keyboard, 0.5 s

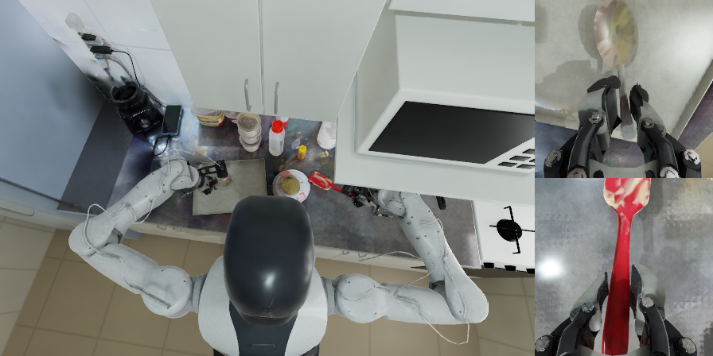R 334 1028 324, -45 83 33, 49 -7 87, 24. L -244 1070 375, 32 94 12, 34 1 -94, 10. Camera 1126, -1 93 36, 100 1 0

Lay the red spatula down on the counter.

R> d6 f8 w5 i2 e3 j2 x24 L> a53 f1 s11 i1 q5 l2 x10
